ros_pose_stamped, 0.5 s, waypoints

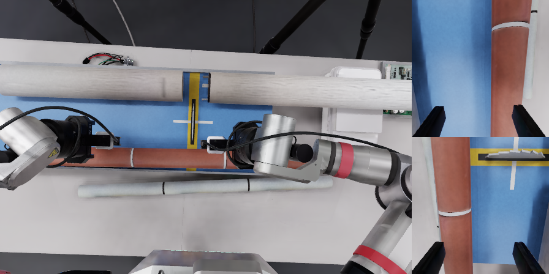R 279 -91 235, -3 16 -99, 100 2 -2, 78. L 275 320 234, -2 -16 -99, -100 -2 3, 78. Camera 309 23 1095, -1 -2 -100, 5 -100 2
right_pose: {position: {x: 0.2794, y: -0.0915, z: 0.2352}, orientation: {x: -0.698, y: -0.711, z: -0.047, w: 0.065}}
right_gripper: {position: 0.0784}
left_pose: {position: {x: 0.2748, y: 0.3199, z: 0.2337}, orientation: {x: 0.713, y: -0.696, z: 0.048, w: 0.065}}
left_gripper: {position: 0.0782}

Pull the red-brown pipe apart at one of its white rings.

right_pose: {position: {x: 0.2355, y: -0.0254, z: 0.2275}, orientation: {x: -0.697, y: -0.711, z: -0.021, w: 0.085}}
right_gripper: {position: 0.0781}
left_pose: {position: {x: 0.2266, y: 0.3191, z: 0.2250}, orientation: {x: 0.717, y: -0.691, z: 0.028, w: 0.086}}
left_gripper: {position: 0.0780}
